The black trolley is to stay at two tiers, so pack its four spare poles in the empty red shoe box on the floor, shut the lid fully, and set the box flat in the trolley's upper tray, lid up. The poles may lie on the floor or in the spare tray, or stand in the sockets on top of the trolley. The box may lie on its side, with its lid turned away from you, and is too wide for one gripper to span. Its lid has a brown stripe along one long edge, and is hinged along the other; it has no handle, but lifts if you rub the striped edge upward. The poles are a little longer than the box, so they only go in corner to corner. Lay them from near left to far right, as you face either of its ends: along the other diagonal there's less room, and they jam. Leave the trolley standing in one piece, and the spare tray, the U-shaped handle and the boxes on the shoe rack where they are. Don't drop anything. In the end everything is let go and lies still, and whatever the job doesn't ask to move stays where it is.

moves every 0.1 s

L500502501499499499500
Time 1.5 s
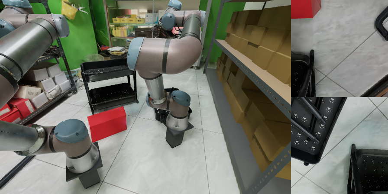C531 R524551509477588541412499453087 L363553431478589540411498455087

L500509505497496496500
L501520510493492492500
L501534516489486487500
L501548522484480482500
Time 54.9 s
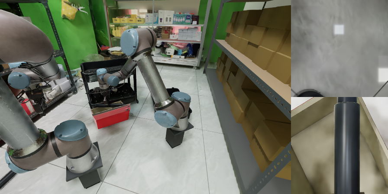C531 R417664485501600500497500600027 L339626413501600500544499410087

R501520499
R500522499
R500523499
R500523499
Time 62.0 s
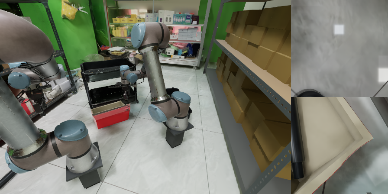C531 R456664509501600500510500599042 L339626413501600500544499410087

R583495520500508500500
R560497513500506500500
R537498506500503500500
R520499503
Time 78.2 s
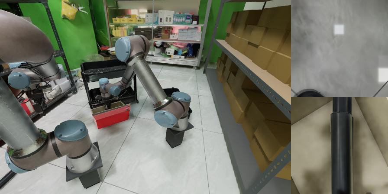C531 R417683485501600500496500600042 L339626413501600500544499410087

R500475500
R500475500
R500475500
R500475500
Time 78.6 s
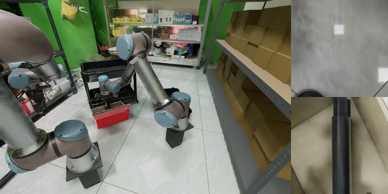C531 R417677485501600500496500600042 L339626413501600500544499410087

R500475500
R500475501
R499474501
R499480501
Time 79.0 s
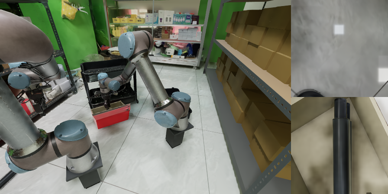C531 R417671485501600500496500600042 L339626413501600500544499410087

R499485501
R499490501
R499494501
R500496501
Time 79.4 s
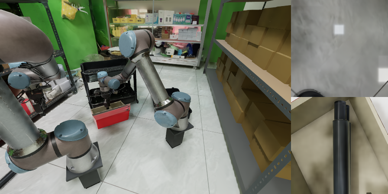C531 R417669485501600500496500600042 L339626413501600500544499410087

R500497501
hold
hold
hold
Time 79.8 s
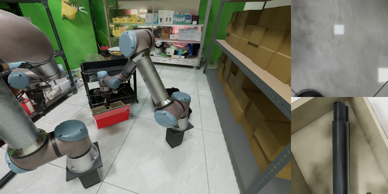C531 R417668485501600500496500600042 L339626413501600500544499410087

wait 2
R508500506500502500500
R530496524500508500500
R562491547500516500500
R597485567500525500500
R586487557500522500500
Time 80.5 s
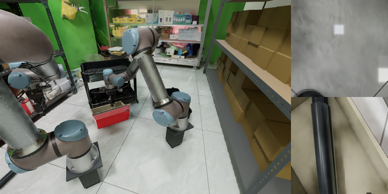C531 R429666495501600500507500600042 L339626413501600500544499410087

R608485561500527500500
R622485556500530500500
R600488543500525500500
R608488537500527501500
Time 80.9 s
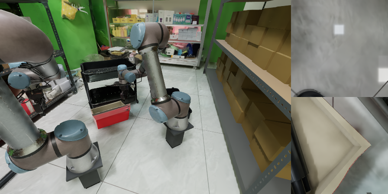C531 R452663508501600500527500596042 L339626413501600500544499410087

R600490527500525501500
R585492519500521501500
R561495512500515500500
R538497506500510500500
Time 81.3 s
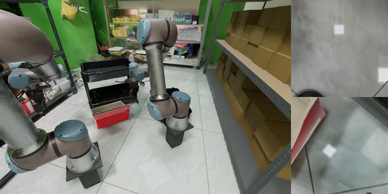C531 R474660514500600500545500589042 L339626413501600500544499410087

R520499503500505500500
R510500501
R505500500
R502500500
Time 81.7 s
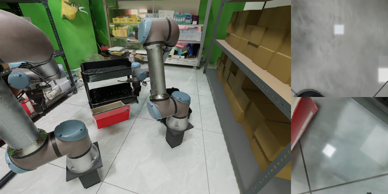C531 R479660515500600500549500587042 L339626413501600500544499410087

hold
hold
R504502505500502500500
R518506519500508500500
R541513538500518500500
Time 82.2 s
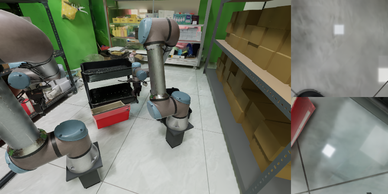C531 R481660516500600500551500586042 L339626413501600500544499410087

R570522559500528500500
R602530576500539500500
R588526563500533500500
R611532566500539500500
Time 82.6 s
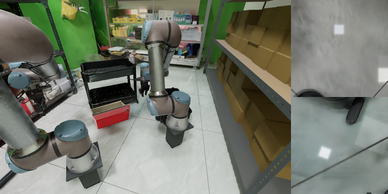C531 R500666531500600500571500570042 L339626413501600500544499410087

R632537564499544500500
R609530550499536500500
R630535546499541500500
R597526531500530500500
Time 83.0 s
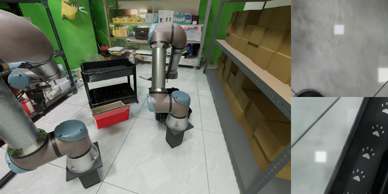C531 R528674545500600500590500544042 L339626413501600500544499410087

R616531527500535500500
R629535520500538500500
R605529513500531500500
R609530507499531500500
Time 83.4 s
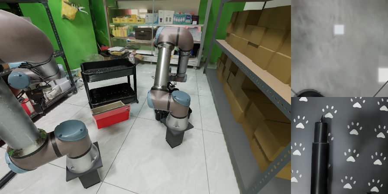C531 R556681550500600500599500516042 L339626413501600500544499410087

R598527501499528500500
R581523498499523500500
R558516497500517500500
R535511498500510500500
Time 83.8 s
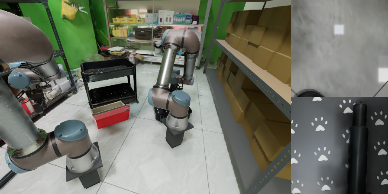C531 R576686550500600499600500497042 L339626413501600500544499410087

R518506499500506500500
R509504500
R504502500
R502502500
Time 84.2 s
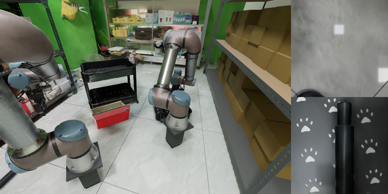C531 R579687550500600499600500493042 L339626413501600500544499410087

hold
hold
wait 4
R499504498
R499509495
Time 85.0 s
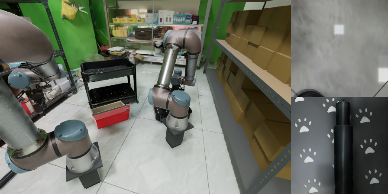C531 R579688550500600499600500492042 L339626413501600500544499410087

R499514492500499500505
R498517489500499500505
R499519489500498500507
R499520489500499500507
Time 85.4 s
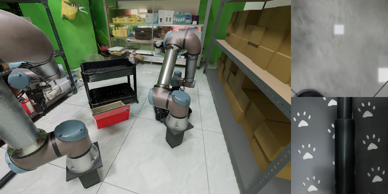C531 R579691548500600499600500493046 L339626413501600500544499410087

R499521492
R500522494
R500522496
R500521497
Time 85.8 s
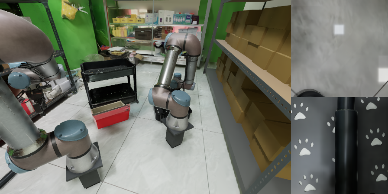C531 R579696546500600499600500494049 L339626413501600500544499410087

R500518498
R500514499
R501511500
R501508500
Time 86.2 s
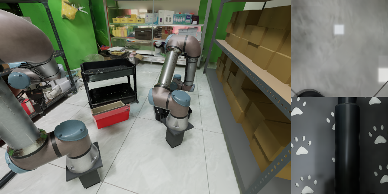C531 R579700546500600499600500494049 L339626413501600500544499410087

R501505500
R501503500500500500460
R501501500500500500460
R500500500500500500460
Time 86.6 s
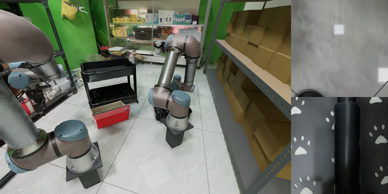C531 R579701546500600499600500494043 L339626413501600500544499410087

R500499500
R500497500500500500463
R500495500500500500472
R500490500500500500473
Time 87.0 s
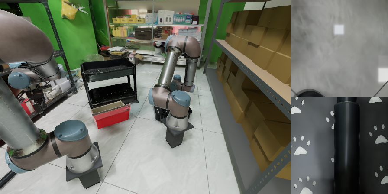C531 R579701546500600499600500494027 L339626413501600500544499410087

R500485500500500500472
R500482500
R500480499
R500479499
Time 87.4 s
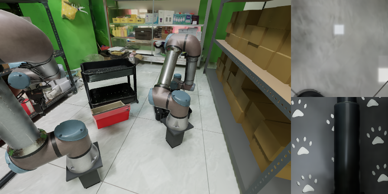C531 R579698546500600499600500494027 L339626413501600500544499410087

R500478499
R500483500
R500488500
R500493500
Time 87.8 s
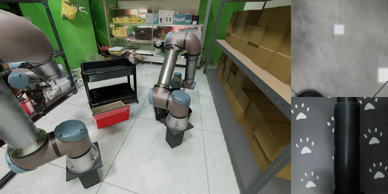C531 R579693546500600499600500494027 L339626413501600500544499410087

R500496500
R499497500
R499498499
hold
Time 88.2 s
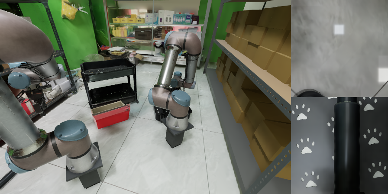C531 R579692546500600499600500494027 L339626413501600500544499410087

hold
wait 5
R492497502500498500490
R470488504500493500490
R436475505500486500490
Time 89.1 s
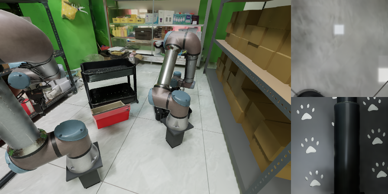C531 R576691546500600499600500496027 L339626413501600500544499410087

R397459502500478500490
R360445492500470500490
R382454490500474500490
R364447475500470500490
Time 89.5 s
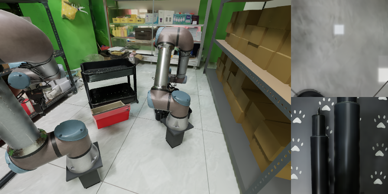C531 R549681546500600499599500516027 L339626413501600500544499410087

R400461477500478500490
R381454461500473500490
R411465468500479500490
R393458451500474500490
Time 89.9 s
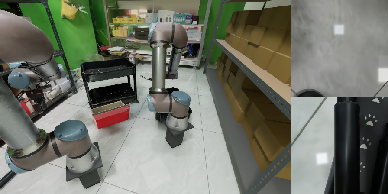C531 R525672540500600500594500534027 L339626413501600500544499410087

R385454436500471500490
R407462444500476500490
R408461435500475500490
R422466436500478500490
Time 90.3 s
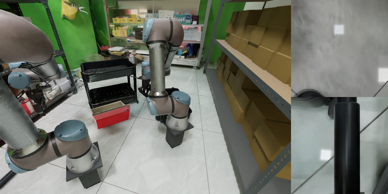C531 R498661526500600500584500555027 L339626413501600500544499410087

R437472444500482500490
R457480459500487500490
R474488474500492500490
R487494486500496500490
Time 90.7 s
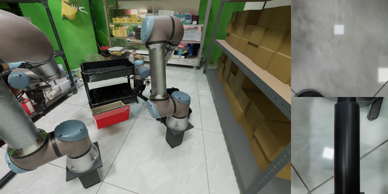C531 R486655515500600500576500565027 L339626413501600500544499410087

R494497493
R497498497
R499499498
hold
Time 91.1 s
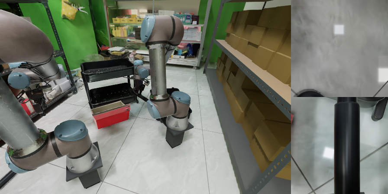C531 R485655514500600500575500566027 L339626413501600500544499410087

hold
R492501500500496500490
R467502497500487500490
R431505491500473500490
R390509479500459499490
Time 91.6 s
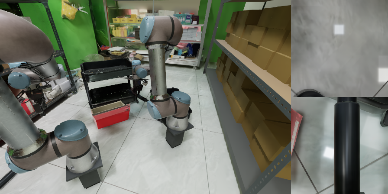C531 R478655513500600500569500573027 L339626413501600500544499410087

R357514462500447499490
R379513464500456499490
R369516447500452500490
R405513457500465500490
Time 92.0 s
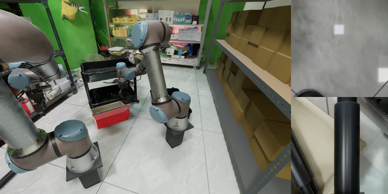C531 R447658504501600500535499594027 L339626413501600500544499410087

R398515444500462500490
R401516437499463500490
R414515441499467500490
R437512454500476500490
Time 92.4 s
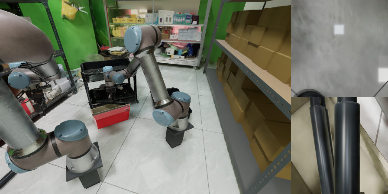C531 R427661493501600500509500600027 L339626413501600500544499410087

R461508470500485500490
R479505484500492500490
R490503493500496500490
R495502497
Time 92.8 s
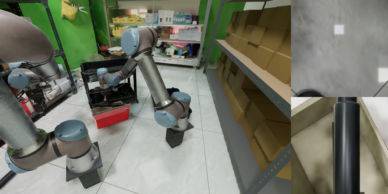C531 R417662485501600500497500600027 L339626413501600500544499410087

R498502499
hold
hold
hold
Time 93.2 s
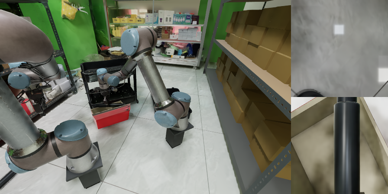C531 R417663485501600500496500600027 L339626413501600500544499410087

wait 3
R500505501
R500511501
R500517500
R501521500
R501523499
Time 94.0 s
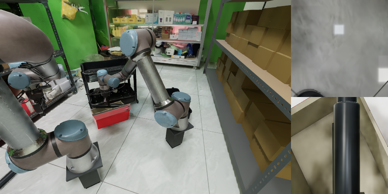C531 R416665485500600500496500600027 L339626413501600500544499410087

R501524499
R501525499
R501525499
R501525499
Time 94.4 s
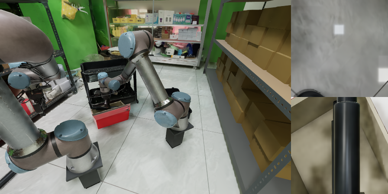C531 R417672486500600500496500600027 L339626413501600500544499410087

R501525499
R501525499
R501525499
R501525499
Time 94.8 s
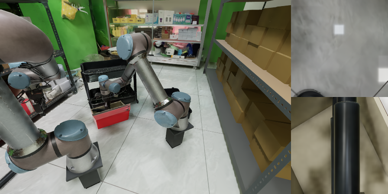C531 R417677486500600500496500600027 L339626413501600500544499410087

R501525499
R500525499
R500525499
R500521499
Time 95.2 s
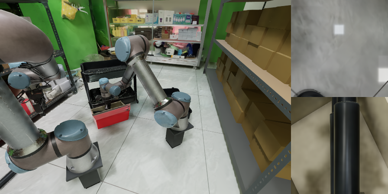C531 R417683485501600500496500600027 L339626413501600500544499410087

R500517499
R500511500500500500514
R500507499500500500514
R500504500500500500514
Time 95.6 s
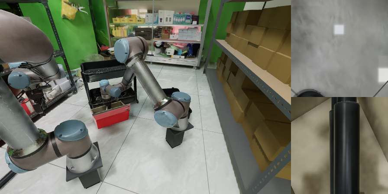C531 R417686485501600500496500600027 L339626413501600500544499410087

R500501500500500500514
R500495499500500500512
R500489499
R500484499
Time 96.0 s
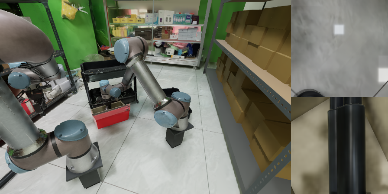C531 R417686485501600500496500600042 L339626413501600500544499410087

R500479500
R500478499
R500477499
R500477499
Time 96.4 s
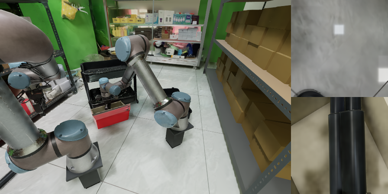C531 R417682485501600500496500600042 L339626413501600500544499410087

R500476499
R500476499
R500476499
R500476499
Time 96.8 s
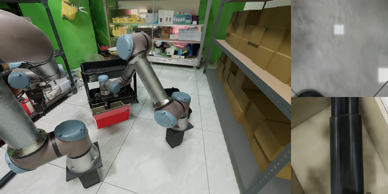C531 R417676485501600500496500600042 L339626413501600500544499410087

R500476500
R500476500
R499476500
R499481500
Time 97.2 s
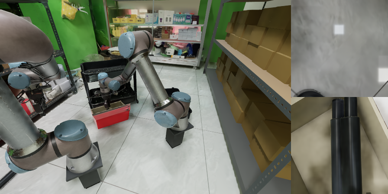C531 R417672485501600500496500600042 L339626413501600500544499410087

R499486500
R499491500
R500495500
R500497500
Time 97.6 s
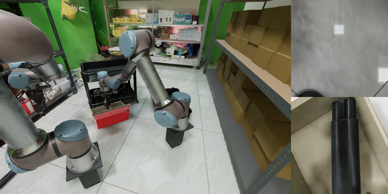C531 R417668485501600500496500600042 L339626413501600500544499410087

hold
hold
hold
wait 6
R507499505500503499500
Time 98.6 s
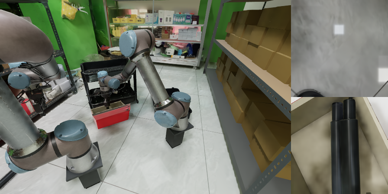C531 R417668485500600500496500600042 L339626413501600500544499410087

R526492521500510500500
R556483541500521500500
R591471561500534500500
R581474553500530500500
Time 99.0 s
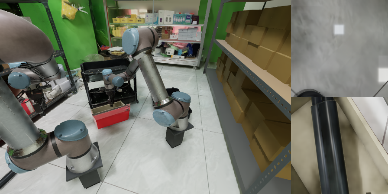C531 R425666491501600500507500600042 L339626413501600500544499410087

R607469559500540500500
R630467557500547500500
R609473544500540500500
R628472538500547500500
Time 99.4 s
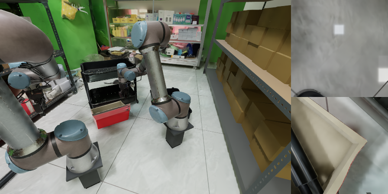C531 R455658507501600499544500590042 L339626413501600500544499410087

R638474527501551500500
R611479518501541500500
R616481508501544500500
R609484499501543500500
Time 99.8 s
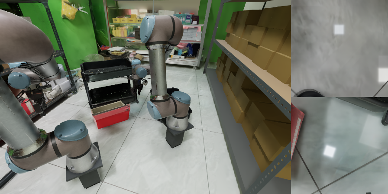C531 R484653512501600499574500568042 L339626413501600500544499410087

R601487492500541500500
R582490490500534500500
R555494492500523500500
R533496494500514500500
